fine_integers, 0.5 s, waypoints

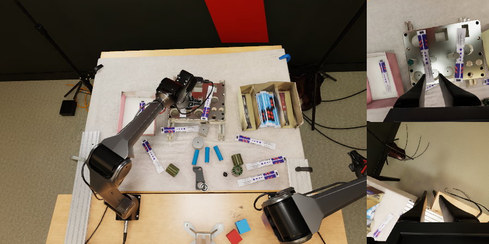R 90 -506 163, 12 -29 -95, -92 -40 0, 28. L 380 65 127, 29 -5 -96, -17 -99 0, 28. Camera -38 -1 955, 38 8 -92, 0 -100 -8
9042,-50640,16289,24537,-16150,3988,2796,38019,6524,12691,30753,-2635,4552,2766

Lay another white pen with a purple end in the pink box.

9044,-50650,16290,24546,-16143,3994,2886,37402,-2464,14081,30854,-3691,3643,2856
